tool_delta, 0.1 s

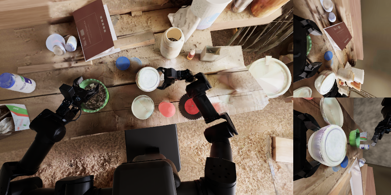R 20 914 177, -88 47 -4, -5 0 100, 99. L -326 747 142, 32 47 82, 93 0 -37, 92. Camera 940, -4 100 7, 100 4 0

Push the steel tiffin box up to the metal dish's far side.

R511500516500501500499 L530492481500505500507
